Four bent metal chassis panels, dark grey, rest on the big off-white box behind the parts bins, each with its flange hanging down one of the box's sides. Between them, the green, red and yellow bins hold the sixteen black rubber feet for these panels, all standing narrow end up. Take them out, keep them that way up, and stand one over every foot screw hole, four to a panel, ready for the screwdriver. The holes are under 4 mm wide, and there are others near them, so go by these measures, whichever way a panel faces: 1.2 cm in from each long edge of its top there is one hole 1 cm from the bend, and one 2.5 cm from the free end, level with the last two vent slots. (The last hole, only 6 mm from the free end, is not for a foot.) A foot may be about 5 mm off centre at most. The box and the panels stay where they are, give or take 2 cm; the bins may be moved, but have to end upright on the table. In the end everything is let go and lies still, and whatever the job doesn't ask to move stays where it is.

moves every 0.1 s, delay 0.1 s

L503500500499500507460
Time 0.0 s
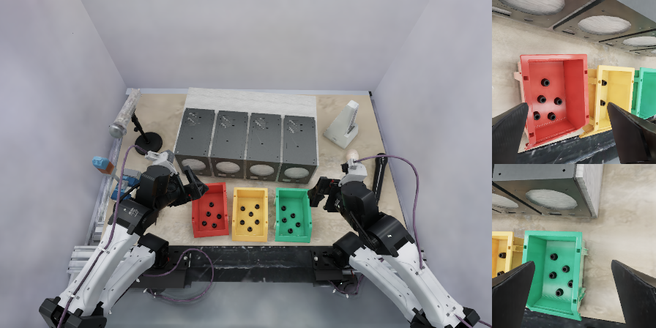C562 R562697331480556581596526506087 L460701334536565567585448505086

L507499501498499514460
L511501502497499519460
L510497507499495521487
L506502510501492522492
L505508509502491523500
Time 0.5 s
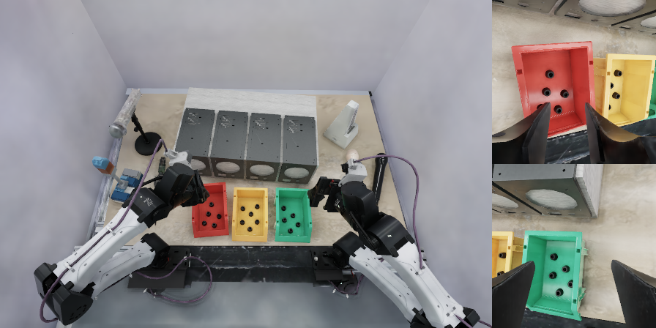C562 R562697331480556581596526506087 L466705332526576559594467502035

L503516509503491520500
L503521509504491519500
L501525510504492514500
L501529511504493511500
L500529513504494507500
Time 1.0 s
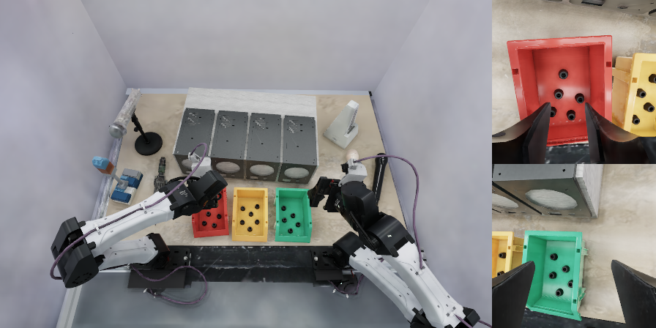C562 R562697331480556581596526506087 L469716332503582557600493505035

L499528512504495505500
L501522512504496503500
L502516512505497500500
L502512512505497500500
L501511510505498500500
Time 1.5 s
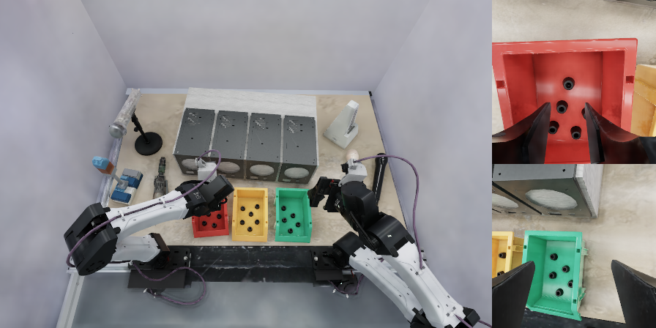C562 R562697331480556581596526506087 L469727333495583555600501507035

L500509509504498500500
L499506508504498500500
L498504508504498501500
L498505508503498501500
L497507508503498501500
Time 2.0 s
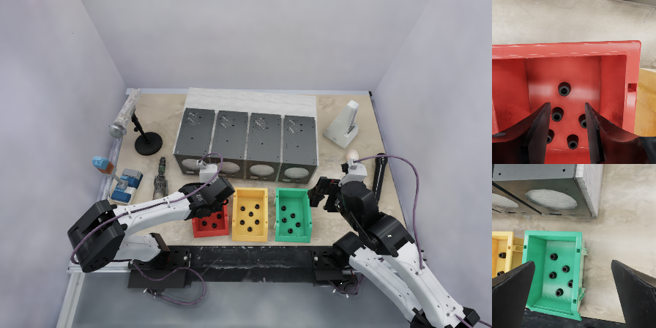C562 R562697331480556581596526506087 L470731334496583556600499507035

L496508507503498502500
L496505507503498501500
L497502506503498501500
L497499506503498501500
L496499506503498502500
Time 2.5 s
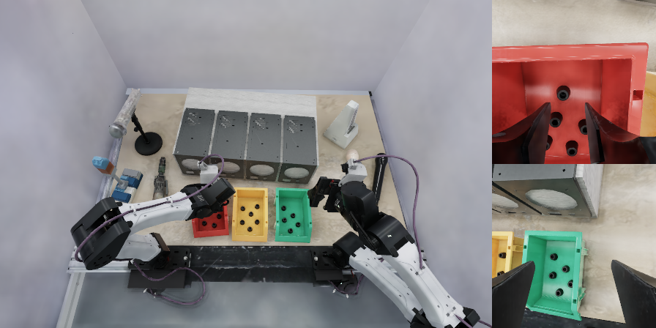C562 R562697331480556581596526506087 L470733334496583556600499508035

L495499505503499502500
L495499505503499502500
L496499505502499501500
L496499504
L498499503
hold
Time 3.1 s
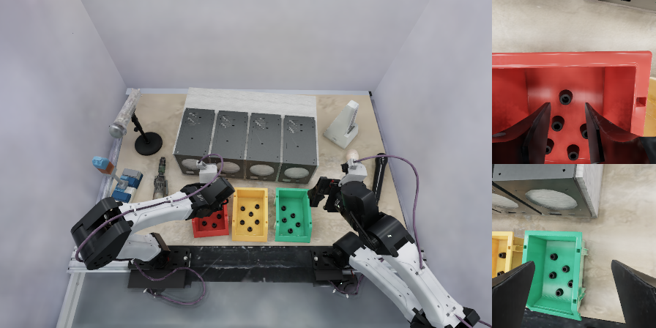C562 R562697331480556581596526506087 L469733336495582557600500509035

hold
hold
hold
L500504500
L501508501500500500500
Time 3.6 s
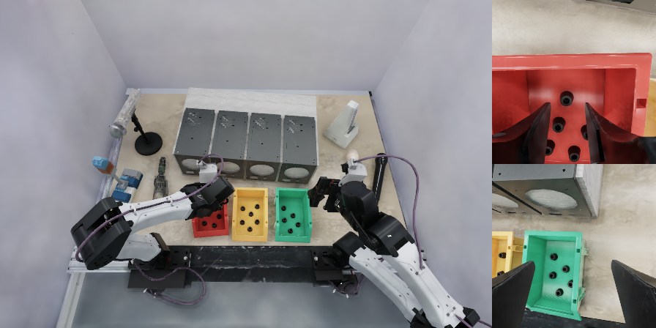C562 R562697331480556581596526506087 L469733336494581558600500509035

L501508501
L501509502
L501508502
L501509502
L500509500
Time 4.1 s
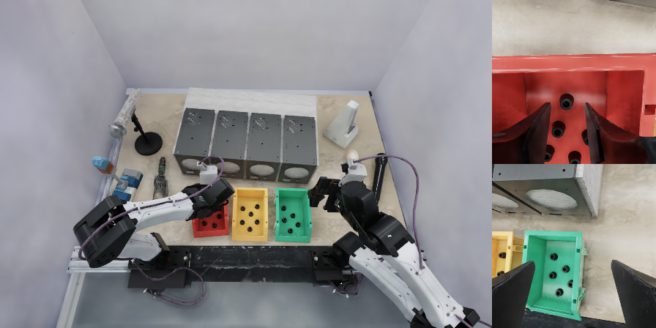C562 R562697331480556581596526506087 L469736336494581558600501509035

L500509499
L500506499
L501503500
hold
hold
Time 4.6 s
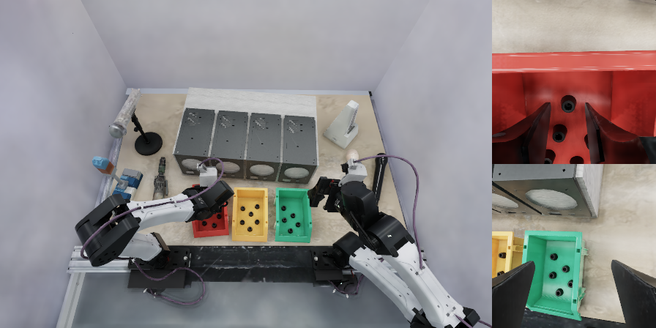C562 R562697331480556581596526506087 L468739336494581558600501509035

hold
hold
R494499499499499500460 L500501500500499501476
R488497497499498500460 L501500500500499500476
R481496496498497499460 L501499500501500500482
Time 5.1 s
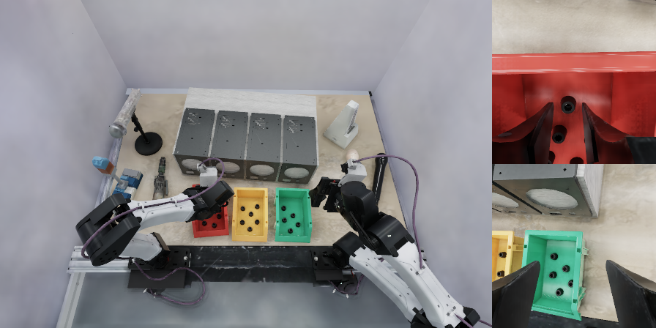C562 R561698331479557580596526507062 L468739336494581558600501509023

R480492497499499499481 L502498500501500499494
R479488500500502500486 L502489499501500499494
R477485502501503501500 L501481498502499499494
R476485502501504501500 L502466497503500499504
R475486502501504501500 L504453496504500499500
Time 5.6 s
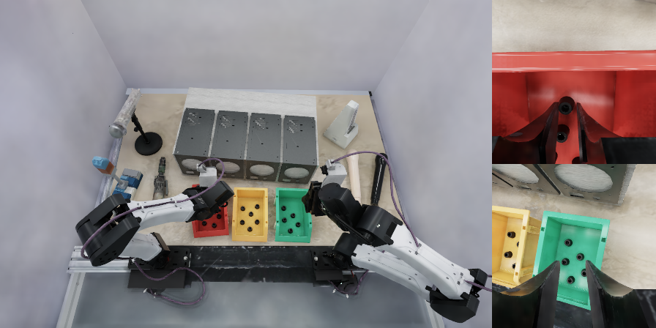C562 R550700327473563573596522517030 L468738335493581558600502509017

R484486504503505502500 L504460498504500499500
R487486505503505503500 L500460497503500500500
R488486506503505503500 L495462496501501503500
R483484505503503504500 L496453497502501502500
R485484505504503504500 L499461499
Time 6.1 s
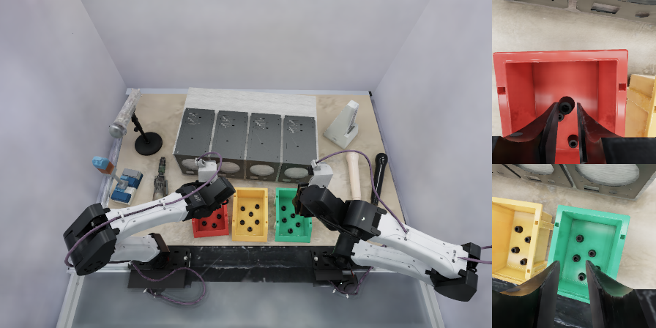C562 R542700326473566570596520518030 L470724336495578562600500508017

R485487505504503503500 L496462503501502501500
R483486505504503504500 L493464506500502503500
R479485505504502504500 L495456510499503503500
R482484506504502505500 L497462509500503502500
R481485506504502505500 L495466511498504503500
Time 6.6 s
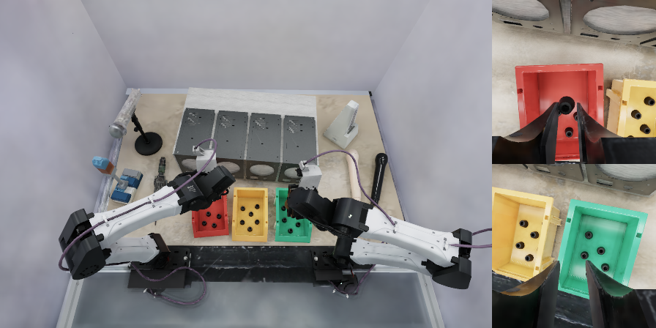C562 R537702324473569567596517521030 L471708339496575566600498508017

R480485506504502505500 L493470513496505504500
R475487505503501504500 L494465519495506503500
R480486506503502505500 L498473514495506502500
R479487506503502505500 L500475515495508501500
R477488505503502505500 L500478516494509502500
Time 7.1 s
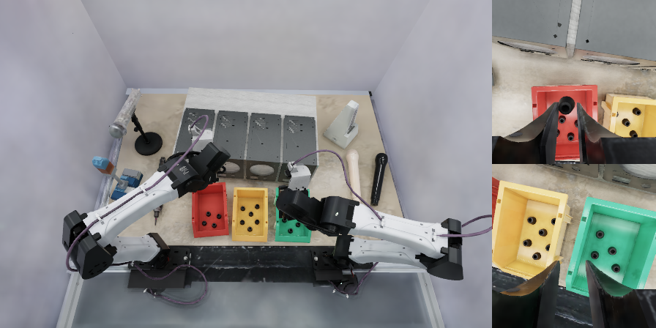C562 R531703323473571565596516523030 L469696348495574567600499508017

R475489504503501505500 L500476519494508501500
R471493502502500504500 L502474525496509500500
R468494502502500504500 L503475526495510500500
R464496502502499504500 L503478531495510500500
R463499502502499504500 L504479535495510500500
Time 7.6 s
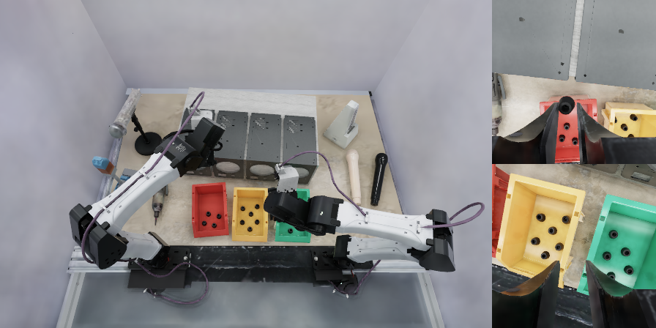C562 R523706322472573562596514526030 L468687359497576565600501505017

R465501502502500505500 L504483536496511500500
R465503501501500506500 L504485536496511500500
R465505501501500506500 L505488537496511499500
R465507501501500506500 L505490538496511499500
R466509500501499506500 L505493539496511499500
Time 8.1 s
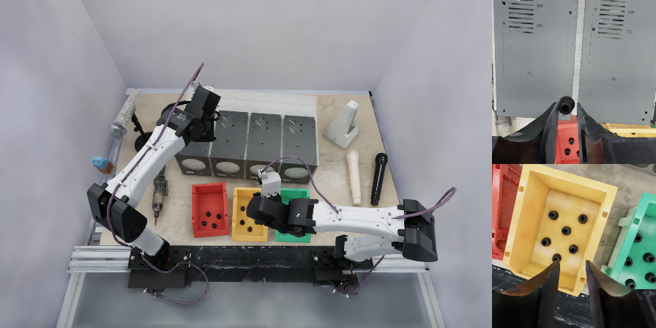C562 R514714321473575560595511529030 L468682376499578563600502500017

R467511500501499507500 L505494539496511499500
R470513500501499508500 L505496539497511498500
R473517499501500507500 L505497539497511498500
R478520498501500506500 L505500537497511498500
R483521498500500504500 L505501533497510498500
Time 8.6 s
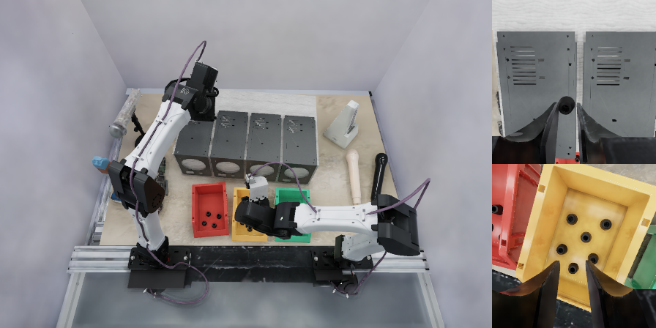C562 R505722320470575559594513531030 L468682394502580560600503493017

R488516499500500504500 L505502524497509498500
R489511500501501505500 L505504516497508498500
R491508500501501505500 L505504511498508498500
R493508500501501504500 L505504509499507497500
R494507499 L504503509499506497500
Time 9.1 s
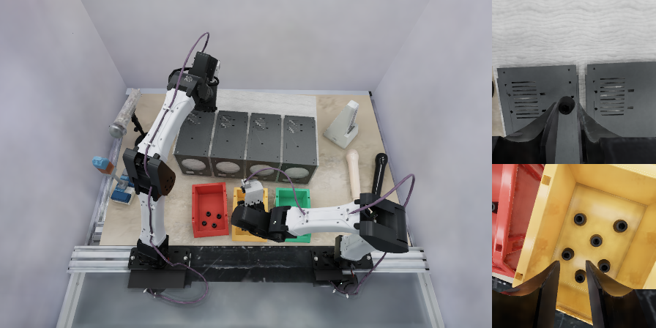C562 R502728320468574559594515532030 L468685404504581558599504489017

R495505499 L504499508500505497500
R496505499 L505499508501505497500
R497505500 L505500505501505497500
R498506500 L505501504501505496500
R498507499 L505504505501504496500
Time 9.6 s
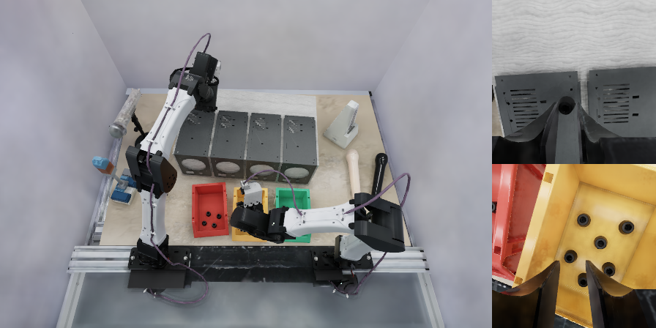C562 R501730320467574559593516532030 L468687406504582557599504487017

R498506499 L505505505501504496500
R498504499 L505501504501504496500
R499502500 L506496504502504496500
L505494504502504496500
L505495504502504496500
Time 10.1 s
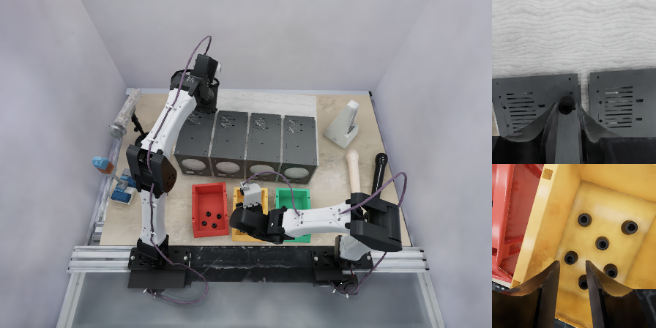C562 R500732320467574559593516532030 L468690407504583556599504487017

L505495504502504496500
L504495503502503497500
L504496502501502498500
L503497500
L502497500
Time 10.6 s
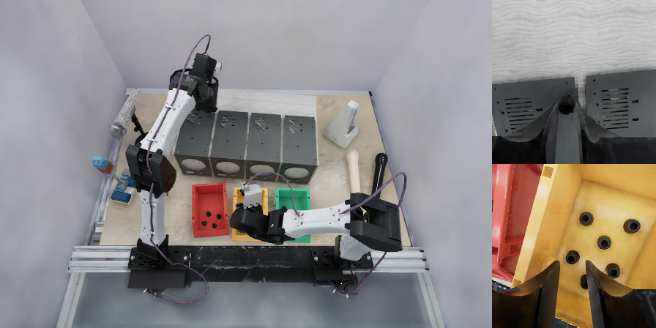C562 R500732319466573559593518532030 L469690408508582557599501484017

L501497500
L500497500
L500497500
L500497500
L500497500
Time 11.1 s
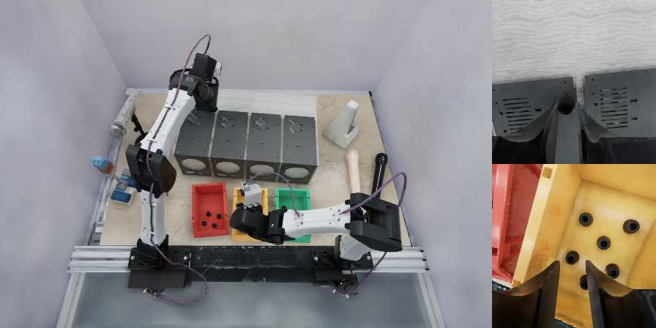C562 R500732319466573559593518531030 L469690408509582557599501484017

L500498500
hold
L499502498
L499503498
L499503498
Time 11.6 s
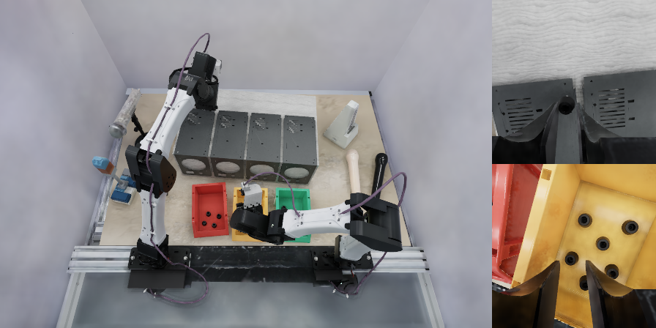C562 R500732320466573560593517531030 L469688408509581558599501484017

L499503498
L500503498
L500503498
L500503499
L500502499
L500502499
R498505499 L500506501
R497509499 L500510503
R496509499 L501510504
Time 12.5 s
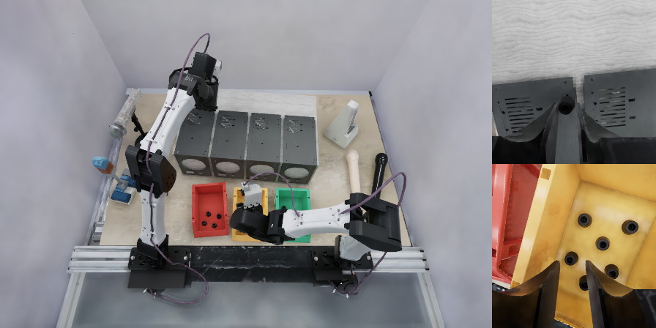C562 R500733320467573559593517531030 L469688408509581558599501484017

R496508500 L501512504
R495505500 L501511505
R494505500 L501513505
R495504500 L501509505
R496504500 L501505505
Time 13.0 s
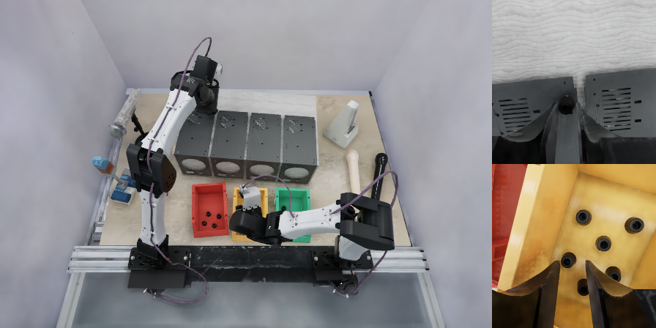C562 R500737319468574559594515532030 L469693407508583555599501484017

R497504500 L501502504503500498500
R497502500 L500500504503500498500
R497501500 L500496503504500498500
R496499500 L499496504503500499500
R497499500 L500496504503500499500
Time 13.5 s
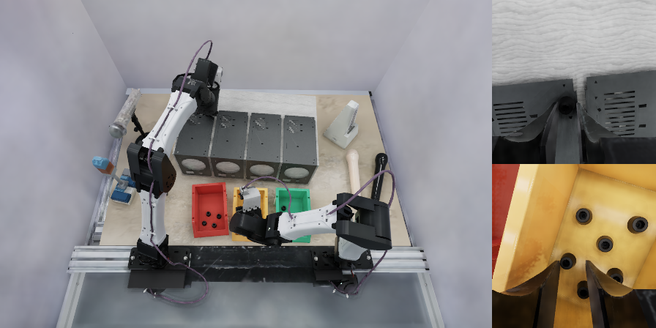C562 R500739319467574559593516532030 L469695407508583555599501484017

R497499500 L500496503503500499500
R498499500 L499496504503500499500
R498499500 L499496503503500499500
L500496504
L500496503
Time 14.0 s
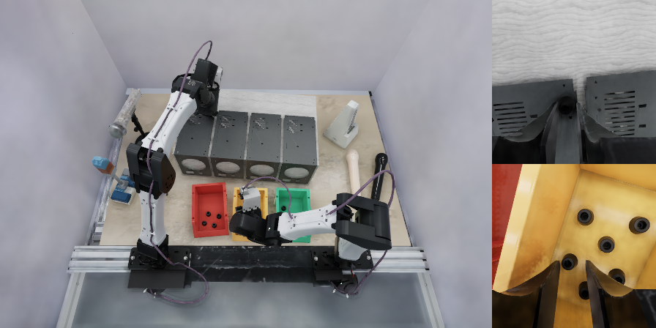C562 R499739319467573559593517532030 L469695407508583555599501484017

L500496503
L499497501
L498497499
L498497499
L499495499
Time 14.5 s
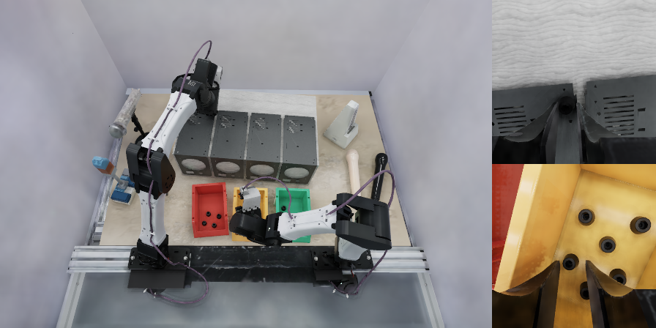C562 R499738319467573560593517531030 L469695408509582557599501484017

L500493498
L500495498
L501497498
L501497498
L501497498
L501497498
L501497498
L501497498
L500497498
L500497498
L501497498
L500498498
L500498498
L500498498
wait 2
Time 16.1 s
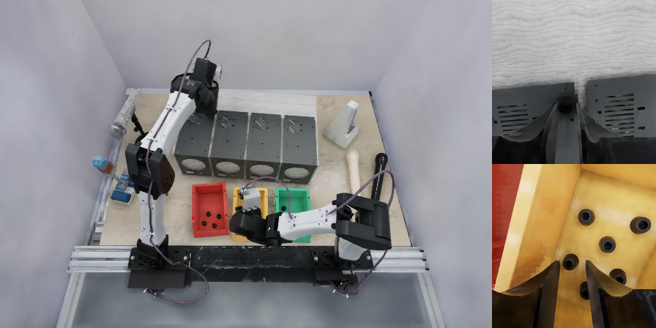C562 R499738319467573560593517531030 L469694408509581558599501484017

L501502499
L501503499
L500503499
L501502499
L501502499
L501502499
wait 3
R500500500500500500482 L500501501500500500515
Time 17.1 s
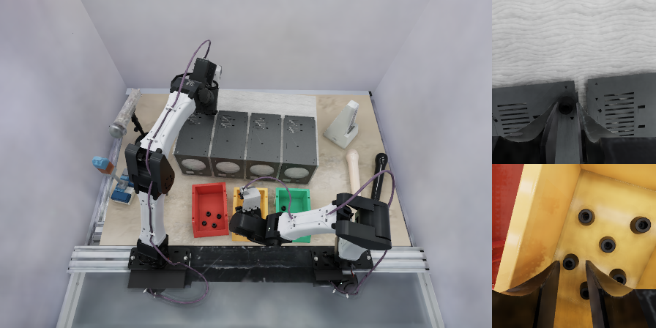C562 R499738319467573560593517531030 L469694408509582557599501484017

R500499500500500500482 L500501501500500500515
R500499500500500500487 L500501500500500500512
R500499500500500500495 L500500500
R501491500500500500495 L500493497
R502483499500501499495 L500486493
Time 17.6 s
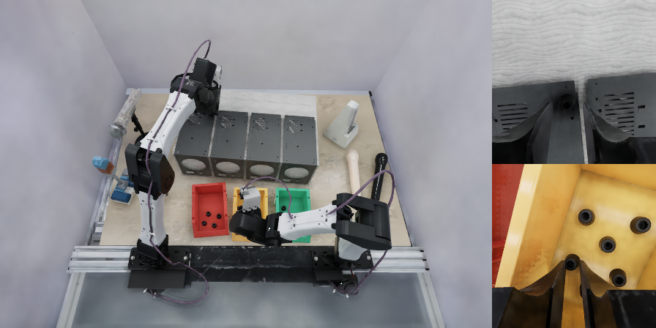C562 R499738319467573560593517531017 L469694408509582557599501484031

R505469500500501498505 L499479482501500499500
R505455501501502499500 L499472474502499498500
R506444505501503500500 L499471468504499497500
R509443508501503499500 L500476465504499497500
R514449508501503497500 L501485468503498497500
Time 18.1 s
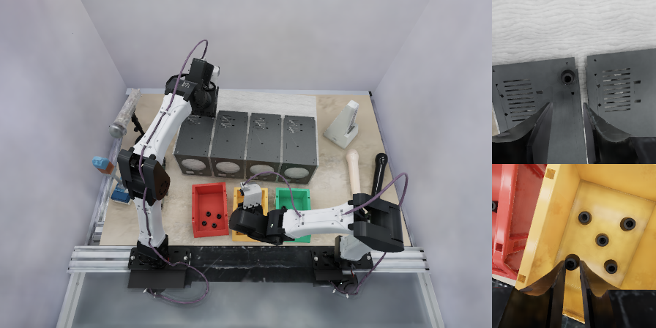C562 R500728319468573560594516531017 L467688400509582557599501483031

R516453513500502496500 L502492474503498497500
R518455519500501496500 L503496478503497497500
R517453524500500496500 L503496479503497497500
R513454526500498498500 L503494478505497496500
R509455525499495499500 L502492478506497496500
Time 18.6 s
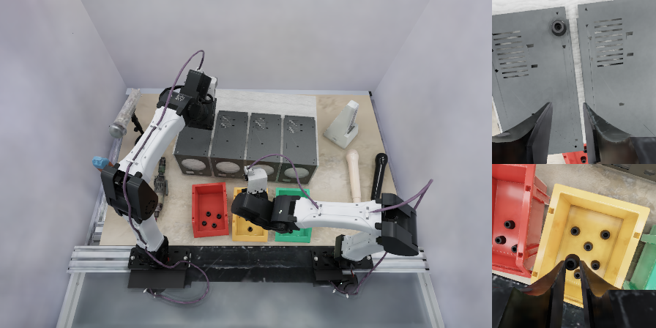C562 R504712326472573563595513527017 L467686386511583555598499482031

R507460524498494500500 L502493479506496497500
R505462525498493500500 L502493478506496497500
R502462527498492501500 L502497475506496497500
R500468520498492502500 L501500480504496497500
R499471522497491502500 L500501477505495497500
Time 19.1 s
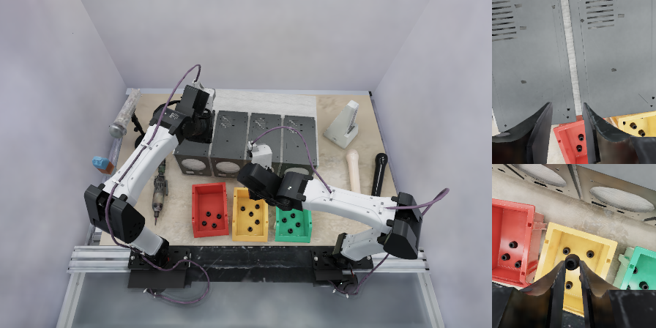C562 R507698338472572563595512528016 L467686373513581557598497481031

R499474523497491501500 L501501476506495497500
R499473530497491501500 L501509469505495497500
R498473534497491501500 L501510467505495496500
R497477533497490501500 L501512471506495496500
R497479533497489501500 L502516473505494496500
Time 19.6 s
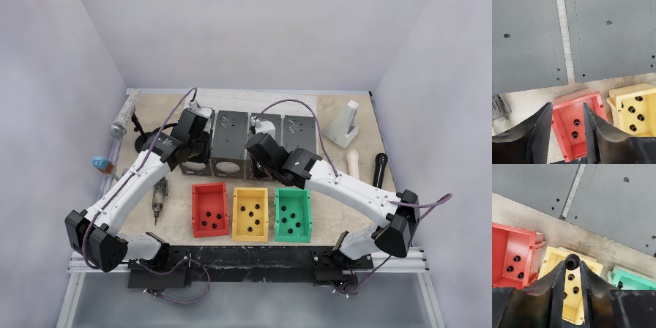C562 R508689351469572562594513531017 L467688358515579559598495481031

R496481534497489502500 L503520475505494496500
R496482535498489502500 L503523476505494496500
R496483536498490503500 L503525478505494495500
R496485536498489503500 L503526479505494495500
R496486537498489503500 L504526481506493495500
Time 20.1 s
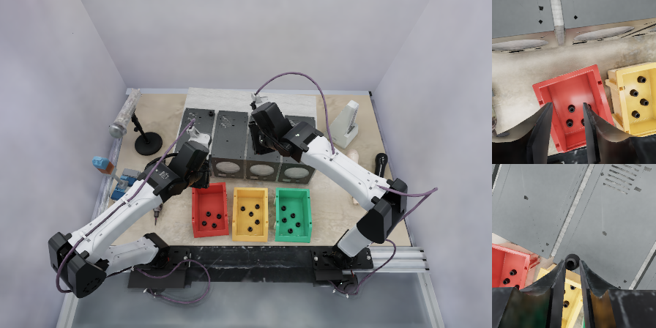C562 R509684368467573560593513535017 L467698342518578561598493480031

R495487538499489503500 L506528482506493495500
R495489538499490503500 L507530484505493495500
R495490538499490503500 L508530486505493494500
R496492538499490504500 L510531489505493494500
R497493539499490504500 L512532489505493494500
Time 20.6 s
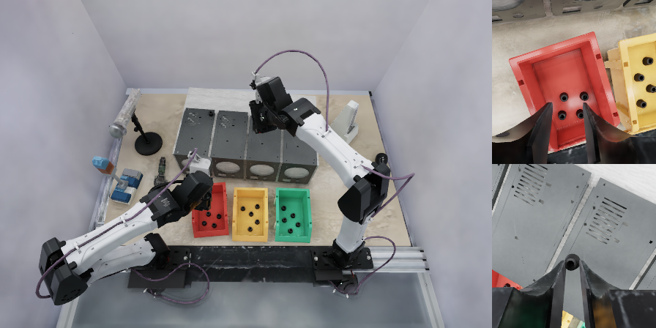C562 R509683385464573557591514540017 L468711330521576562597491479031

R497496536499490504500 L514531493506493493500
R496497531499490503500 L514528497506492493500
R496498522499491503500 L513520501506492493500
R495500516499492503500 L512515505505492494500
R495500512499493504500 L511514506505493495500
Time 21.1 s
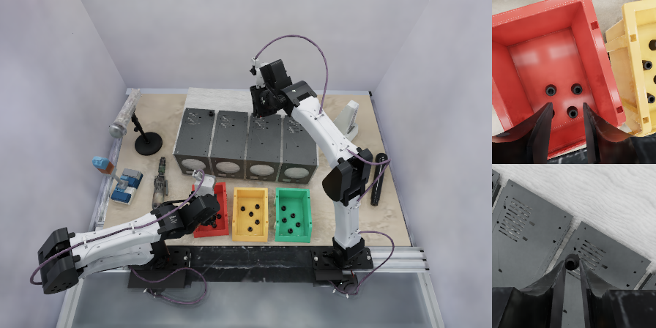C562 R510684400461574555589514544017 L472724324524574563597487479031

R495500511500494504500 L508514506504494496500
R496499510500494504500 L506513505504494497500
R496496507500495504500 L505508506504495497500
R495495506501495505500 L505507507503495498500
R495495503501495505500 L503508506503495499500
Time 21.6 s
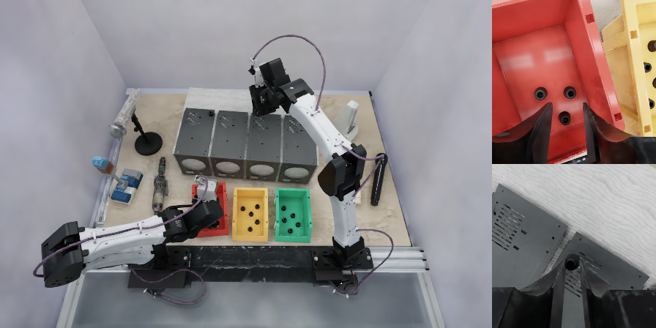C562 R509688403460575553588514546017 L474729323525572565597484480031

R495498503501495505500 L502510506503495499500
R495501504501496505500 L501511505503496500500
R495501504501496505500 L501509505503496499500
R495499504501496505500 L501505505503496499500
R495494504502496505500 L501503506503496499500
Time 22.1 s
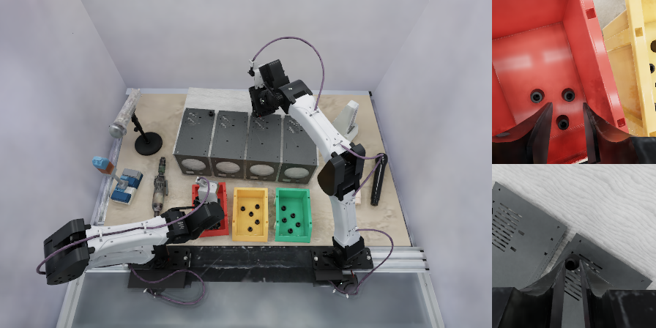C562 R509690404460575552587514547017 L475732323525572565597484481031

R496493504502496505500 L500502505503496500500
R496494503501496505500 L499503505502496501500
R496494503501497505500 L498503505502496501500
R497495502501497504500 L498503504502496501500
R497496501501498503500 L499501503502497500500
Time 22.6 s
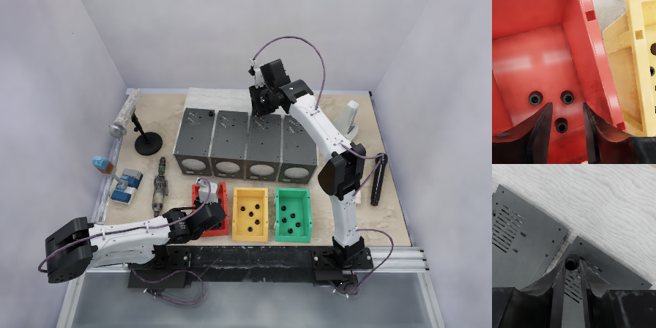C562 R509689404457574552586516548017 L475732324524571566597484482031

R497497500 L499500502
R498498499
R500498499
R500498499
hold
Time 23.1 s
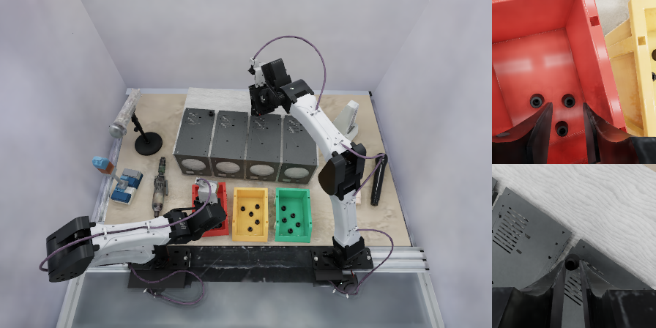C562 R508689405455573551585518550016 L475732325523570568597484484031

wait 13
R500502501 L502505500
R500505503 L503509500
R499505503 L504510501
R498504504 L505509501
R498505504 L507506502
R498506503 L508506502
R498504503 L508505502
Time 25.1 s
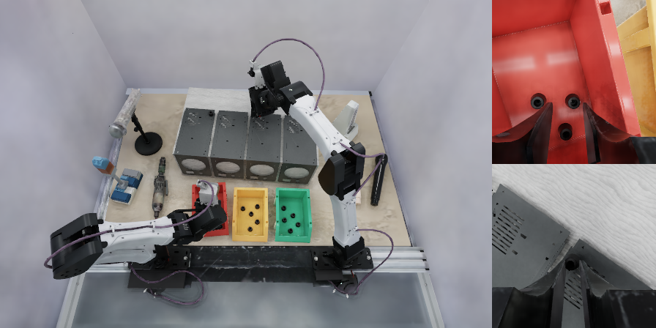C562 R508692404455574550585518549016 L474736324521571567598486484031

R498501502 L506504501
R498498501 L506504500
R499497501 L505502500
R499496501 L505501500
R499496502 L503502499
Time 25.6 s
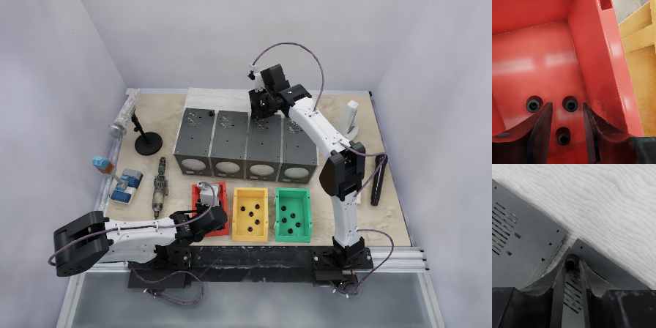C562 R508695404455574550585518549016 L475738325522570568597485484031

R499495502 L502502499
R499495502 L502502499
R499495502 L502502499
R499496502 L501502499
R499496502
